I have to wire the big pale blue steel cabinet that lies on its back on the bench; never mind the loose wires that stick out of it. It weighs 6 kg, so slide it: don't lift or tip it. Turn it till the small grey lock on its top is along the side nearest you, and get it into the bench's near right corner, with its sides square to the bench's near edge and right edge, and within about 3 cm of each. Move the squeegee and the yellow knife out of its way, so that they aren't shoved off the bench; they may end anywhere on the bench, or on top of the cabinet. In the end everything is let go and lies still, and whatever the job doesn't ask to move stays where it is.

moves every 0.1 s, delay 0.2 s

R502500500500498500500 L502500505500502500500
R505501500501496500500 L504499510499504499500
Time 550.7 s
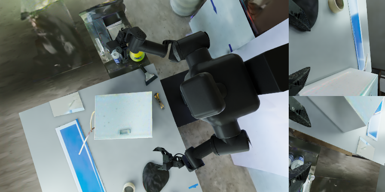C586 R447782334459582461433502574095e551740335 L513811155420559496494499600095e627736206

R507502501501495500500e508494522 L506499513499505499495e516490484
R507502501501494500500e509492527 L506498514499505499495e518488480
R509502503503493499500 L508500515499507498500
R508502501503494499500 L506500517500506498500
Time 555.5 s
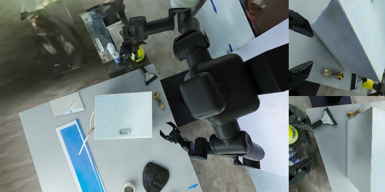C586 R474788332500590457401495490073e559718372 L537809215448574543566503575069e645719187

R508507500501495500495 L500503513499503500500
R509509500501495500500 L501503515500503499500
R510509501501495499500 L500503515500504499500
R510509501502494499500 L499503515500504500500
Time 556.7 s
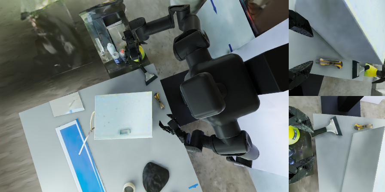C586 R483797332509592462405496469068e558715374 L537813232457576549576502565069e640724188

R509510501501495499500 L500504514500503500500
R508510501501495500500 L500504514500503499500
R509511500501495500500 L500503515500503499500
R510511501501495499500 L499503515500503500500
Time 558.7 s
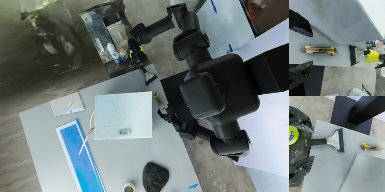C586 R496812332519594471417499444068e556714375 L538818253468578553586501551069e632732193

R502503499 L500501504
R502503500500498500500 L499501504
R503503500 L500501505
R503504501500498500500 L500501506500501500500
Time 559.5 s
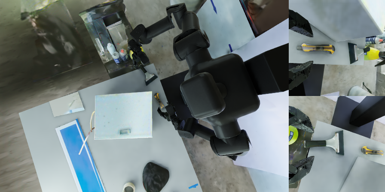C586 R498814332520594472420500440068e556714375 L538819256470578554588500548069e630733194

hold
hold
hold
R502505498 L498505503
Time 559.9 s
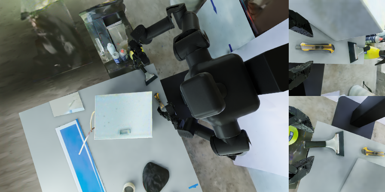C586 R499815332520594473420500439068e556715375 L538820257470578555588500547069e629734194

R503511495 L497510505
R504512495 L497510505
R504512494 L496510506
R504512495 L496510506
R504512494 L496510506
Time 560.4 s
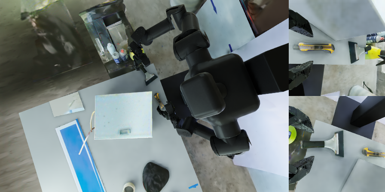C586 R500819330520594473421500439068e555716373 L537824259470578555588500547069e627735196

R504511495 L497509505
R503510495 L497508505
R503509496 L497508505
R502508496 L497507504
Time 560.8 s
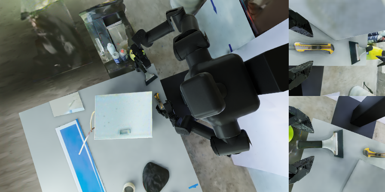C586 R501824329520594473421500439068e555718372 L535828261470578555588500547069e625736198

R502508497 L498506504
R502507497 L498505504
R502506498 L498504504
R501506498 L498504503
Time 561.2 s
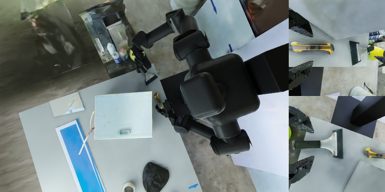C586 R502827328520594473420500439068e555720371 L535830263470578555588500547069e623737199

R501506498 L498504503
R501505497 L498504503
R502505498 L498503503
R501505498 L498503502
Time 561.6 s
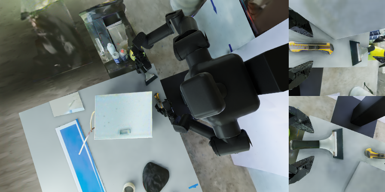C586 R502828327520594473420500439068e555720370 L534831264470578555588500547069e622738200

R501504498 L499502502
R501503498 L499503502
R501504498 L499503503e494502496
R502505498 L498504503e493502495
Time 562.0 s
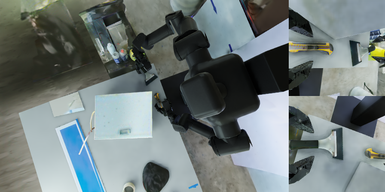C586 R503830327520594473420500439068e554721369 L534832264470578555588500547069e621738200

R502505498 L499504501
R502505498 L499504501
R501504498 L499503502
R500502499500500500460 L499501502500500500460
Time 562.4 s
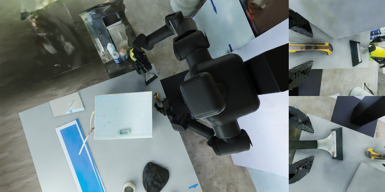C586 R503832326520594473420500439068e554722369 L533834265470579554588501547069e619739200

R500501499500500500460 L500500501500500500460
R500501499500500499460 L500500501500500500460
R500501499500500499460 L500500500500500500460
R500500499500500500469 L500500500500500500463
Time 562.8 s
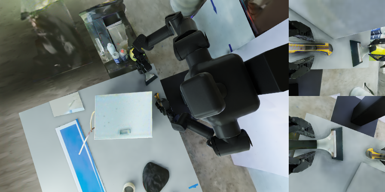C586 R503832326521594473421500439031e554722368 L533834266470579554588501547038e619739200

R501500500500500500473 L500500500500500500463
R501500500500500500473 L500500500500500500463
R500500500500500500473
hold
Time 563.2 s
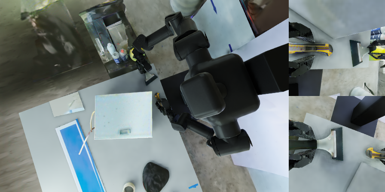C586 R503832326521594473421500439028e554722369 L533834266470579554588501547038e619739200

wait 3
R500494500 L500494500
R500487500 L500487500
R498472498 L500473500500501500490
R496461497 L500463500500503500490
R492453492500497501490 L497453501501506501490
R489450488500496501490 L497449500501508501490
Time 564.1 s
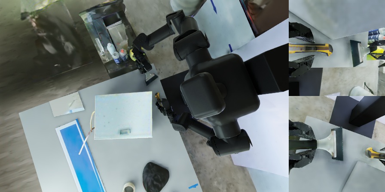C586 R503822325521594473420500440028e556719371 L533825265472579554589500546038e620738198

R486448484500496501490 L494447498500510501490
R485448483500497501490 L493446498500511501490
R485448483499497501490 L492445498500511502490
R484447483499496502490 L492445498500512502490
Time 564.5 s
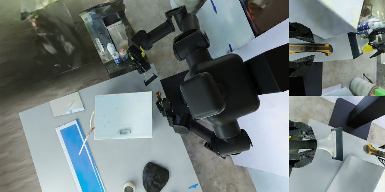C586 R499800318524594474423501436028e556716374 L532802265482579559595499531038e617738191

R482447482500496502490 L492446498500512502490
R482447481500496502490e471483512 L491446497500511502490
R479456477500496502490e461480512 L489456495500512502490
R478465476501495502490 L485465493500513502490
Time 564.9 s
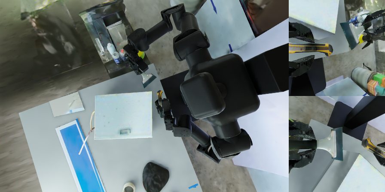C586 R494781311524593473425501433028e550714375 L531783264491579561599498517038e608738186

R482480478500496502490 L487481492500510501490
R484491483500498502490e471486502 L488492493500506502490
R489498487e472482505 L492499494500504501490
R489498492502498501490 L493499494500504500490
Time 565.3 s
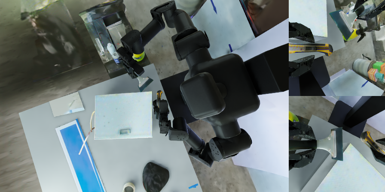C586 R488773302524593474428499431028e537710376 L527774262499578562600500502038e597738182

R489498490 L493500494499505500490e484495488
R489498489500499501490e481494497 L492499495499505500490e483494487
R489498488e480492497 L492500494499505501490
R491498494501498500490 L495500496500503501490
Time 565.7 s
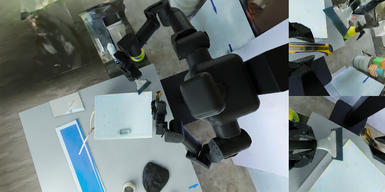C586 R485773297524594475429500429028e529707375 L524774260503578562600500495038e593737179

R491498492 L496500495500503500490
R490498489e486498494 L495500495500504499490
R489499487e485497494 L492500494499504500490e486493489
R488499490500499501490 L492500495500504501490e485492488
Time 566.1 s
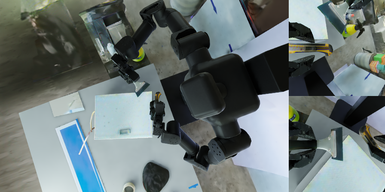C586 R482773293526594476430501428028e523707373 L522774259507578562599500489038e588736176

R488498489 L493501493499505501490
R490499487500499501490 L494501494499504500490
R490499487e485499491 L494500495500504500490
R491499489e486495494 L495500497500504500490
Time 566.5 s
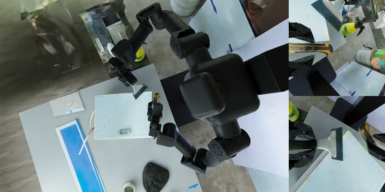C586 R478773290525594477431500428028e519708370 L520774257510579561599500483038e584734174

R489498492500499501490 L493500496500504500490e487493492
R489498490 L494499497500504500490e485492491
R490499487500499500490 L493500493499504500490
R490499487e485498489 L494500495500505500490
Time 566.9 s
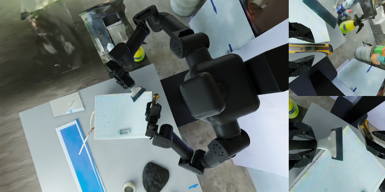C586 R475773285525594477432500427028e514708366 L518774256514579560597500477038e579732172

R489499487500498500490e484495491 L493501495500505500490
R488498490 L493500496500505500490
R488498488 L494499496500505500490e486491493
R491499489 L495499497500504500490e487490492
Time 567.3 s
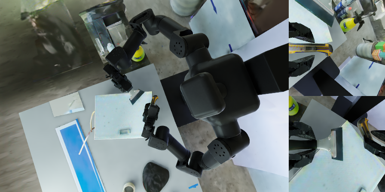C586 R471773280526594477433501426028e510709362 L516775254518579559596500470038e576730170

R491499489499499501490e489496493 L494501494499503500490
R491499488e487494492 L494501495500504500490
R489498490 L494500496500505500490
R489498488500499500490 L494500497500505500490
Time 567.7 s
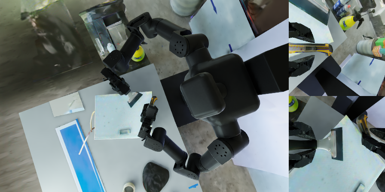C586 R468773275526594477434500425028e506709357 L513775252522579558593500464038e571727169

R490499488 L494500497500505500490e486490494
R489499487 L494500496500504500490e485488493
R489499487500499501490e487493489 L492500493499504501490
R492498489e487491492 L494500495499504500490
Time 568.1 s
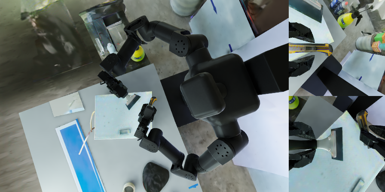C586 R465773270527594477435500424028e502709352 L511775251526578556591500458038e566725168

R490498492 L495500497500504500490
R489498490500499500490 L495499497501504500490
R490499488 L495500496500505499490e487489496
R490499487 L494500496500505500490e484487496
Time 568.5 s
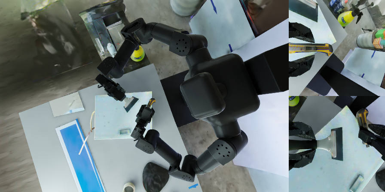C586 R462773267527594478436500423028e499708348 L509775250529579555588501453038e563722168

R490499488e489493488 L492500494499505501490
R490499487500499501490e488491488 L493500495499504500490
R488498489 L494499497500504500490
R490497490 L495499498501504500490
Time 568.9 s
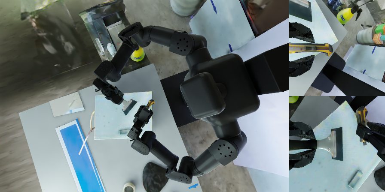C586 R459774262527594478437500423028e496708343 L507775248532579552585500447038e558719167

R491499489500499500490 L495500497500504500490e487489498
R491499489 L495500497500505500490e485486498
R490499488e490492486 L493500493499505500490
R490499488500499501490e490491486 L492500494499505500490
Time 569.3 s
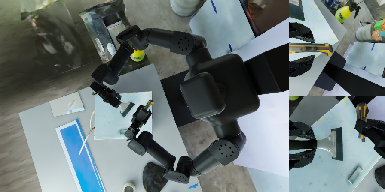C586 R455774257527594478437500422028e493706338 L505775247536578551581501442038e554717168

R488498488 L493500497500505500490
R489498487500499500490 L494500497501505500490
R490499487 L494500496500505500490e486488502
R493499491 L495499498e488486499
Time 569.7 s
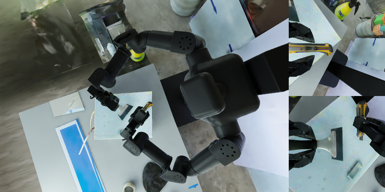C586 R451774252527594479438500421028e490704332 L502775245540578548576501436038e549714170

R493500492500499501490 L494501495499503500490
R492502491e494492488 L494502496500504500490
R491502490e493492486 L494502496500504500490
R491501492 L494501497500504500490e488490505
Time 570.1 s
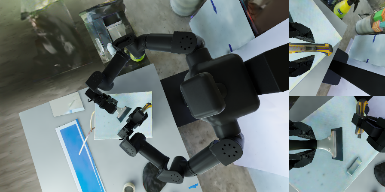C586 R449775249527594479439500421028e488704327 L500776243542579545574500432038e545711171

R492501492 L494502497500503499490e487488504
R494501492500499500490 L494502495499503500490
R494501493 L495501497
R494501494 L497502498500502500490
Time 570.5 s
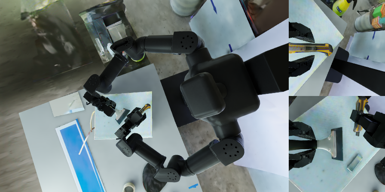C586 R447776245528594479440500420028e487702321 L498777242544579543570500429038e541708173

R495502495 L497504498
R496502496 L497504499e493492502
R496502497 L498504499e493490501
R496502497 L498503496
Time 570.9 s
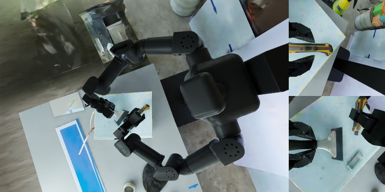C586 R446777243528594479440500420028e487702318 L497778242545578543569500428038e540707175

R496502497 L498503498
R496502496e497494494 L498503499
R496502497e497494494 L498503500501501500490
R495501498 L498503499e494495504
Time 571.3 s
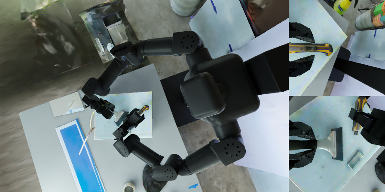C586 R445779242528594479440500420028e486701315 L496780240545579542569500428038e538705175

R496500498 L499503500e494494503
R497501497 L498503497
R496501497 L498503499
R496502497 L498503500
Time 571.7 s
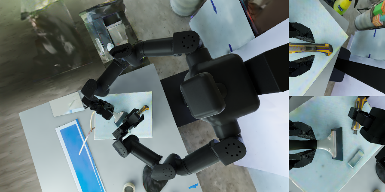C586 R444780241528594479440500420028e486700313 L495781240545579542568500427038e536704177

R496502497 L499504500
R497501498 L500503500
R498500499500500500531 L501501500500501500521
R499499500500500500531 L501500501500501500521e497496501
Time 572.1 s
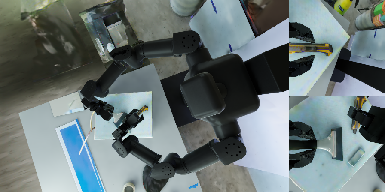C586 R443780240528594479440500420029e486700311 L494782240545579543568501427039e536704178

R499499501500500501528 L501500501500500500519
R499499501500500501513 L500500499499500500509
R499500502
hold
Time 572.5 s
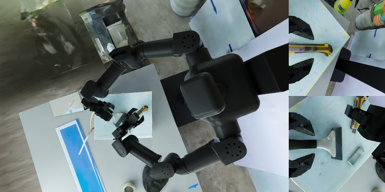C586 R443780239527594479440499420057e486700311 L495782240545579542568500427057e535704178

hold
hold
hold
hold
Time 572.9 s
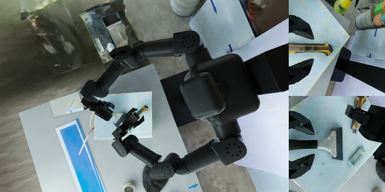C586 R443780240527594479440500420057e486700311 L495782240545579542568500427058e535704178

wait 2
R500498500 L500494500
R500496500 L500488500
R500496500 L499489499
R499491500 L500482498500498500500
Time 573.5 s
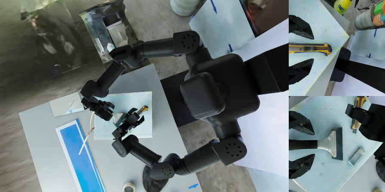C586 R443780240527594479440500420057e486700312 L495780240545579542568500427058e536702176

R499486500 L501474496500496500500
R498483499 L502479492500491501507
R498483499 L504489489499487501507
R498487499 L506496490499491500506
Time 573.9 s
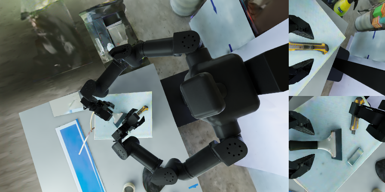C586 R443776240527594480440500420057e485699313 L495773239542579545574500432059e539699169

R495491501500500502505 L506498492499491500509
R493494504500500503505 L506500491499487500507
R493495504 L506501489499488500505
R491498506501500503508 L507501490499488500508
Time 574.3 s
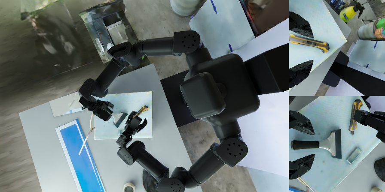C586 R442773241525595480440499420061e485698315 L497772234533580550584499446069e546697160

R489499507501500505507 L507501490499487500507
R490500507500500505506 L507501489499488500505
R490501507501500504509 L507501490500488500508
R490502509501500504508 L508502489500487500507
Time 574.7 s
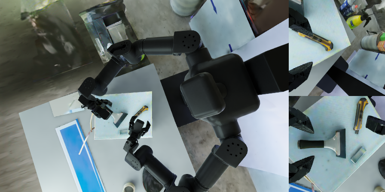C586 R438772243520596480440496420068e484697317 L500773230524581554593498463076e555696152

R490501507501500504506e498496507 L507502490499488499505
R490501508501500505509 L507501491499488499509
R489500508501500505507 L507501490499486500507
R490500508500500504506 L507502489499488500505
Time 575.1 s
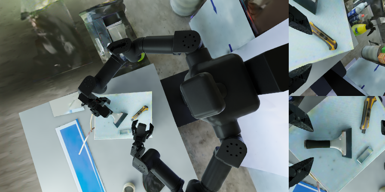C586 R434773246514597482441493420076e484697319 L502774226514581557598497481083e563694147

R490500507500500505509 L507501490499489500507
R490501508501500505508 L506502489499487500506
R492502507501500504506 L507502490499488500505
R491502507501500504507 L507503490499488500500
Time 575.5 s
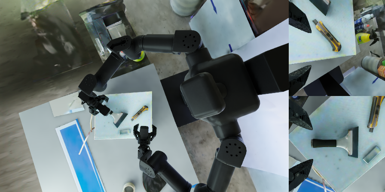C586 R429774250506598483441489420087e484696322 L505775220501583556600497502091e572693143

R490503508501500504505 L507503490499487500500
R491503508501500504500 L507503490499488500500
R491503508501500504500 L507503490499488500500
R490504508501500505500 L507504489499487500500
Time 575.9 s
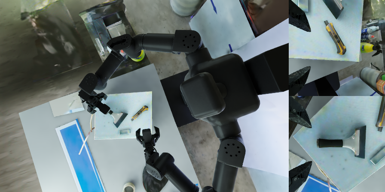C586 R425775252501599484442487420092e484696324 L507776217492583555598497518093e579692140

R491505507501500504500 L507505490499488499500
R492505507501500504500 L507505490499488499500e518502498
R490505508501500504500 L507504489499487500500e519502498
R491505508501500504500 L508504490500487500500
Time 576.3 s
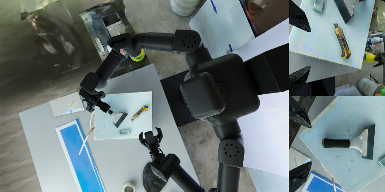C586 R421776255494599485443484420093e484696325 L509778212482584550593498536093e586691139

R491505508501500504500 L507505491499488500500
R492505508500500504500 L506505490499489500500
R493504507500500503500 L506503492499490500500
R495504506501500502500 L505503493499492499500
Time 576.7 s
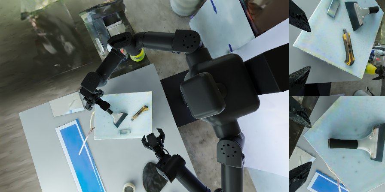C586 R417778258487598485444481419093e485696327 L512780208472585545584499555093e592690138

R494503505501500503500 L504502494500493500500
R494503505 L503502493500492500500
R495503505500500502500 L504503493499493500500
R494503505501500503500 L503502494499494500500
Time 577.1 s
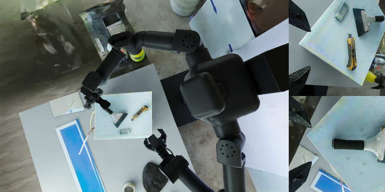C586 R415779260484598486445480419093e485696328 L513781205468585541578499563093e595689138

R496503505 L504502495500494500500
R498502502 L502502496500495500500
R497502502500500501500 L502502497500496500500
R496502503500500502500 L501501496499496500500
